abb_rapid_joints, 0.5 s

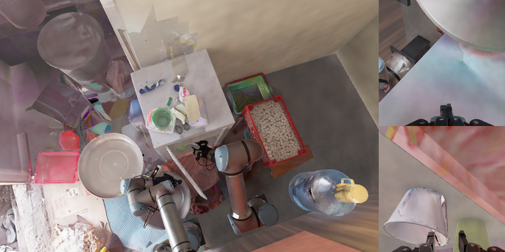R joints 88 -37 135 -232 -64 -34, 528 11 122, 64 43 -64, -64 75 -14, 34. L joints 97 -95 127 -93 -144 88, 312 182 387, -19 -84 -51, 84 13 -52, 1. Camera 266 142 1705, 25 -9 -96, -31 -95 0
T_ROB_R: MoveAbsJ [88.4,-36.8,135.1,-232.2,-63.8,-34.3], vmax, fine, tool0;
T_ROB_R: g_MoveTo 34.0;
T_ROB_L: MoveAbsJ [97.4,-94.9,127.3,-93.1,-143.7,88.3], vmax, fine, tool0;
T_ROB_L: g_MoveTo 1.0;

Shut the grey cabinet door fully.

T_ROB_R: MoveAbsJ [87.1,-42.4,141.4,-231.1,-64.1,-34.2], vmax, fine, tool0;
T_ROB_R: g_MoveTo 34.3;
T_ROB_L: g_MoveTo 0.6;
